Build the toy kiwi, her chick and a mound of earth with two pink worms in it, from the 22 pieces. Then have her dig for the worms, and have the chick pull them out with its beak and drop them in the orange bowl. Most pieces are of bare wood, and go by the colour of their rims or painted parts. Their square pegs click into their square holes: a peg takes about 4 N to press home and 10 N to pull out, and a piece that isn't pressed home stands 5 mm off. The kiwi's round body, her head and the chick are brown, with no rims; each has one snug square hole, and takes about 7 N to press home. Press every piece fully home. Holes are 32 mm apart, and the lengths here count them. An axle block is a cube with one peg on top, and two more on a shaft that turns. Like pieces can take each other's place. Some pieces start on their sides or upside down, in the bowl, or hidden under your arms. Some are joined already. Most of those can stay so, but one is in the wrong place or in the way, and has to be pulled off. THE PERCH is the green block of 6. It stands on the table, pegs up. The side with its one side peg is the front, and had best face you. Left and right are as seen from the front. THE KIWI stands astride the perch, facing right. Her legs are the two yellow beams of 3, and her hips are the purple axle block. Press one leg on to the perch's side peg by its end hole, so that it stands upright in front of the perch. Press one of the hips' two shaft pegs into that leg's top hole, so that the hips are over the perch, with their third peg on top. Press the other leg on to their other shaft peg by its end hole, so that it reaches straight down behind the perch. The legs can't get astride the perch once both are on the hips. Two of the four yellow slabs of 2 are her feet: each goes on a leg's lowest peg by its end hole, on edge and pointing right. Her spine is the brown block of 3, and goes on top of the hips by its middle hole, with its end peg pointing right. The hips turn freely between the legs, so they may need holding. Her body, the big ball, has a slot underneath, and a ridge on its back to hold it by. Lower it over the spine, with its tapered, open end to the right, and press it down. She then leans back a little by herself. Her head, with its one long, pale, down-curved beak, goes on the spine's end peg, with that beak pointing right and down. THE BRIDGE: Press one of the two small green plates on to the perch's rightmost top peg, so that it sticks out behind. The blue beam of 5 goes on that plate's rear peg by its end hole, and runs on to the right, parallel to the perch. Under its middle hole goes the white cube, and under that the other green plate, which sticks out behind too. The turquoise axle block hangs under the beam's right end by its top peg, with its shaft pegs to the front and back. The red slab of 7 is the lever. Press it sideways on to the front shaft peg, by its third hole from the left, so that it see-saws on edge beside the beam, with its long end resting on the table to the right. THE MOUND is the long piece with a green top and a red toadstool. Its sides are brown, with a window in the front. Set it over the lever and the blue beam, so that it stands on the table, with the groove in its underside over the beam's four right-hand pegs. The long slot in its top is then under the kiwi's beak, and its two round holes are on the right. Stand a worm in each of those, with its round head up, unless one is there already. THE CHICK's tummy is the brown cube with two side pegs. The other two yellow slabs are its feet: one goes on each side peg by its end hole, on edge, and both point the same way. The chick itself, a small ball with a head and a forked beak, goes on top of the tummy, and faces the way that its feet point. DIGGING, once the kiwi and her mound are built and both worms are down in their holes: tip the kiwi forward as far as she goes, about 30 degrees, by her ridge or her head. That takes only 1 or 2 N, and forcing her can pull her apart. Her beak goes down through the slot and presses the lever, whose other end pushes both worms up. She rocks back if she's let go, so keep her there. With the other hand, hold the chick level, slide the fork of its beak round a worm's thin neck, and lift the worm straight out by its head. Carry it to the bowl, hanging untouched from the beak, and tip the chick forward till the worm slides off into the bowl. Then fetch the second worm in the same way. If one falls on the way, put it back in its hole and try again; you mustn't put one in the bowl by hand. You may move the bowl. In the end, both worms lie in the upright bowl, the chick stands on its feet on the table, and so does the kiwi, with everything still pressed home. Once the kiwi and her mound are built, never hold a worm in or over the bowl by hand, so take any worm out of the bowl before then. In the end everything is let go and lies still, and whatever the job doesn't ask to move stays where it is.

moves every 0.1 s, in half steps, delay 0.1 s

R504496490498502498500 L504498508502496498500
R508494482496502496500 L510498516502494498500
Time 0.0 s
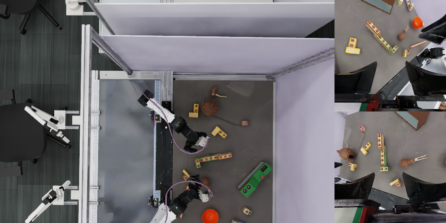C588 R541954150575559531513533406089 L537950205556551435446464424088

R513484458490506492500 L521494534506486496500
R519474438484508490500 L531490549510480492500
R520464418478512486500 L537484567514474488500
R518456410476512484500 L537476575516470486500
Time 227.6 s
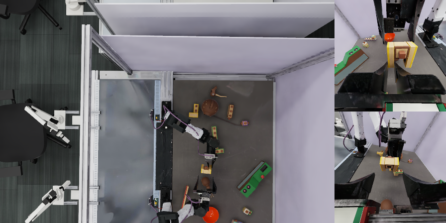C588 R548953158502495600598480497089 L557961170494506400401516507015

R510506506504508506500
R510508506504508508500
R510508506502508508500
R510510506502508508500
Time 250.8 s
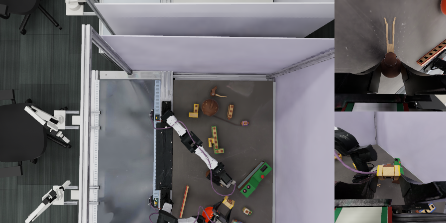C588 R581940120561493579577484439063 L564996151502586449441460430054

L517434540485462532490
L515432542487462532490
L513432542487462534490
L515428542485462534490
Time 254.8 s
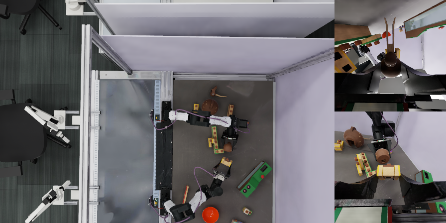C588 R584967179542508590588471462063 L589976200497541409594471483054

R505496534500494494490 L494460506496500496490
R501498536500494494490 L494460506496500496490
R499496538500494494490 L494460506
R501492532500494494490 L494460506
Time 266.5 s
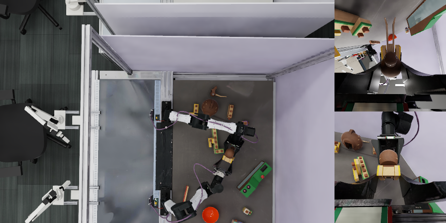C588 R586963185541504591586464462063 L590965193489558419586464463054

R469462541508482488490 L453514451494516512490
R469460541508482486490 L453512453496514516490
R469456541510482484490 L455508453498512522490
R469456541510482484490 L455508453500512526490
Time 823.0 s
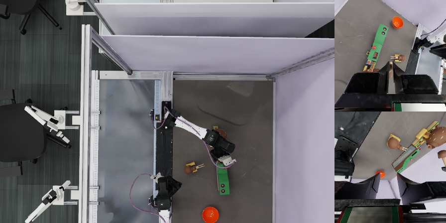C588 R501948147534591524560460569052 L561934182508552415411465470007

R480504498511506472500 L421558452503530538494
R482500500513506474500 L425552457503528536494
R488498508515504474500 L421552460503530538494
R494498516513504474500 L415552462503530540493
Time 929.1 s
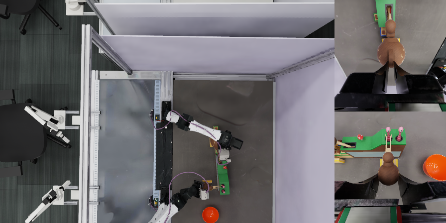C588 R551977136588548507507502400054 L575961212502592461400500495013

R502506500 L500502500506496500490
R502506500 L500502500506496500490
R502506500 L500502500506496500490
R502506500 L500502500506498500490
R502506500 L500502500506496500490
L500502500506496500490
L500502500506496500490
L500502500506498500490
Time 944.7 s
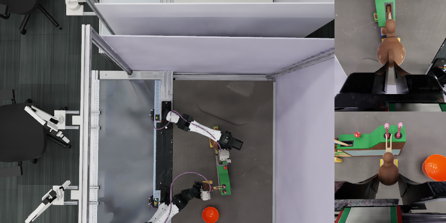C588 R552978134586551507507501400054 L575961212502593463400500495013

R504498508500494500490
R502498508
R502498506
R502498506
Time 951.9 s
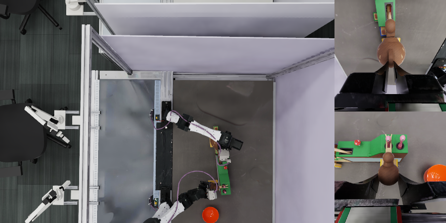C588 R561978136585551510510501401054 L575961212502593463400501495013

R504496500
hold
hold
hold
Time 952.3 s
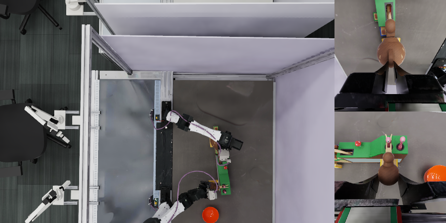C588 R562978136586550510510502401054 L575961212502593463400501495013

hold
R500494500
R498488500
R498476500
R494464498
R490458496
R488454494
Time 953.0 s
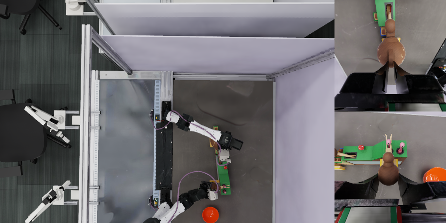C588 R563974137587549510510503401054 L575961212502593463400501495013

R486462492496500504490
R484474492494500506490
R484490492494500506490
R484500492494500506490
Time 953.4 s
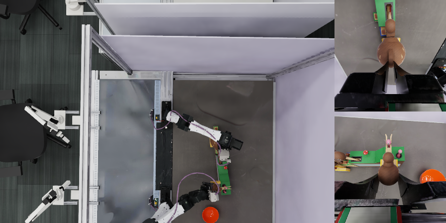C588 R564967137587548511510503401054 L575961212503593463400501495013

R484506492496502506490
R484506492496502504490
R486502492
R488500492
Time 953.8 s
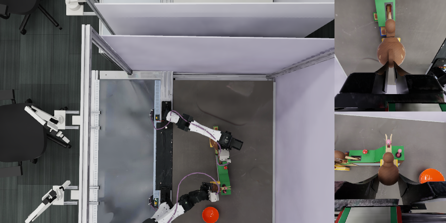C588 R563967136586549510511502401054 L575961212503593463400501495013

R488500492
R488500492
R488500492
R490500492
R490500492
R494502496
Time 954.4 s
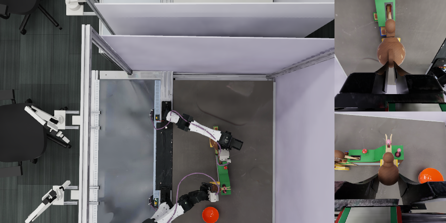C588 R562967136586550510510502401054 L575961212503593463400501495013

R494504498
R496504498
R496504498
R496504498
R496504498
R496504498
R496504498
R496504500
R496504500
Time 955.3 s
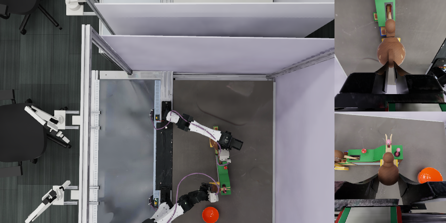C588 R562967135586550509510501400054 L575961212503593463400501495013

R496502500
hold
hold
hold
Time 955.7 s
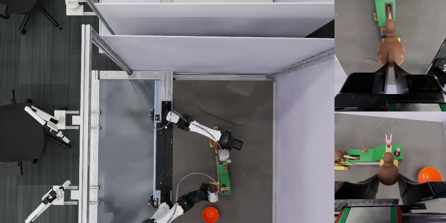C588 R562967135586550509510501400054 L575961212503593463400501495013

hold
R494502500
R488502500
R476504496
R468506491500504502490
R456516475500510504490
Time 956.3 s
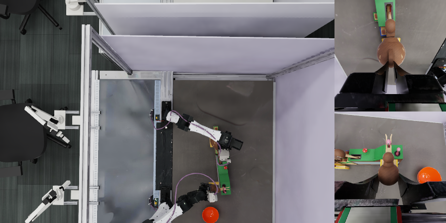C588 R560965136587548510510501401054 L575961212503593463400501495013

R447530459500518506490
R439546439498528508490
R437554425496534510490
R442558411496542508490
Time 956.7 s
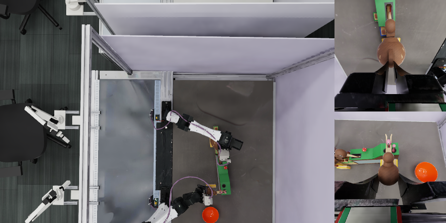C588 R554963131589546505504503400054 L575961212503593463400501495013

R448558403494548508490
R460556421494540508490
R462554417494542510490
R462554415494542508490
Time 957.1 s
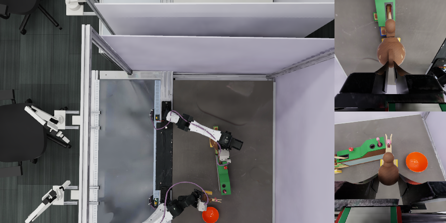C588 R547966121589545490487504401054 L575961212503593463400501495013

R466550421494538508490
R467548423494538508490
R469546433494534508490
R469548437494532510490
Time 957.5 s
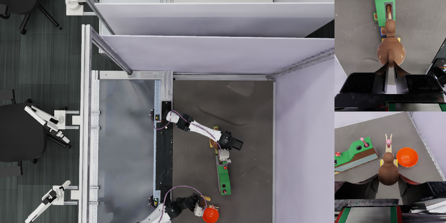C588 R544967112587544477471505404054 L575961212503593463400501495013

R473546447492526510490
R475542452492522510490
R477542458492520510490
R477542460494518510490
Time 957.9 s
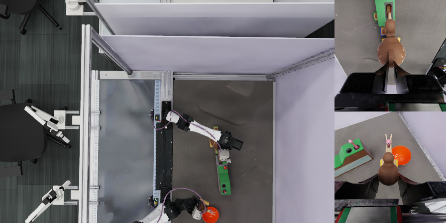C588 R541969106584544468462505408054 L575961212503593463400501495013

R479540462494518510490
R479540466494516510490
R481540468494516510490
R479540468492516510490
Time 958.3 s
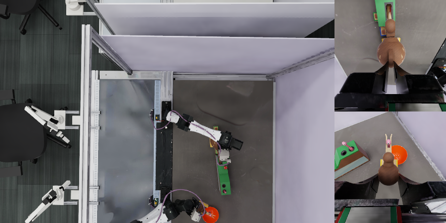C588 R540970103582544464457506410054 L575961212503593463400501495013

R481538470492514510490
R484536474492512510490
R486534478494510510490
R488534482494508512490
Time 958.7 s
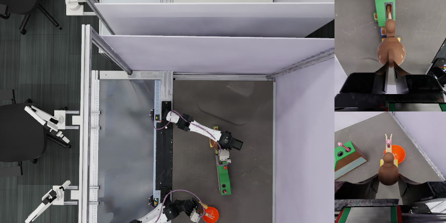C588 R539970101582543461455506411054 L575961212503593463400501495013

R488534482494508512490
R488536484494508512490
R488534486494506512490
R490534486494506512490
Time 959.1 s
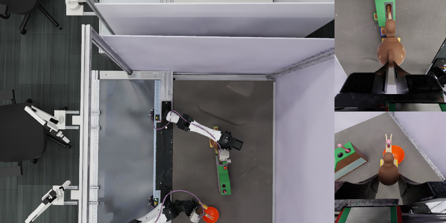C588 R539970101581543461454507412054 L575961212503593463400501495013

R490534486494506512490
R490534486494506510490
R490534486494506510490
R490534486494506510490
R490534486494506510490
R490534486494506510490
R492528488494506510490
R494516492496504506490
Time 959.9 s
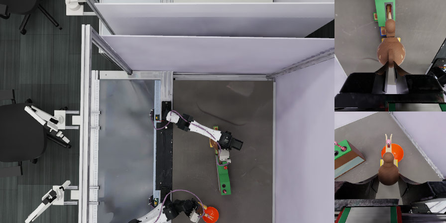C588 R538973100579545459452504412054 L575961212503593463400501495013

R498508496
R498504496
R498502496
R498502498
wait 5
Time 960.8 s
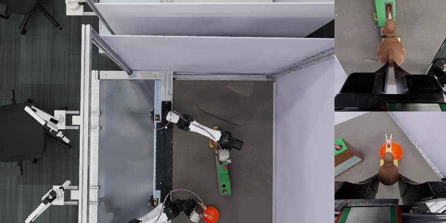C588 R538974099579545458451503413054 L575961212503593463400501495013

hold
hold
hold
hold
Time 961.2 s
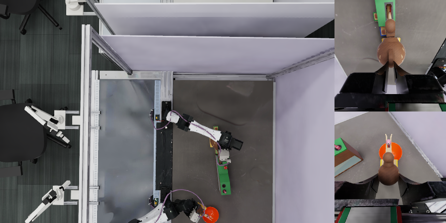C588 R538974099578545457451502413054 L575961212503593463400501495013

R498502498500500504490
R498502498502500506490
R494502500506500512490
R492500502510498516490
R492496506516496520490
R494486512522496522490
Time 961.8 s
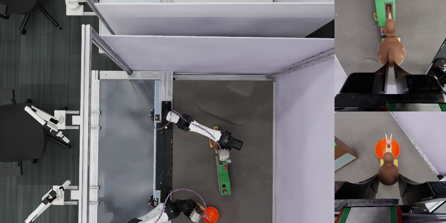C588 R535977097572552455448497414054 L575961212503593463400501495013

R498486516526494523490
R498490520526492525490
R500496520526490525490
R502494522526488525490
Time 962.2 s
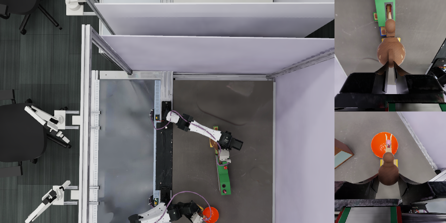C588 R535977096564563457446498416054 L575961212503593463400501495013

R506484522526488525490
R510476522526486525490
R512468522526486523490
R510466520526486523490
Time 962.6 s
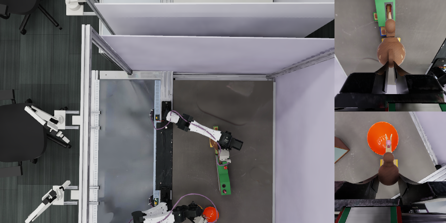C588 R534978096552577463445497417054 L575961212503593463400501495013

R510462518526486523490
R510460518526486523490
R508464518524486522490
R506466518522486520490
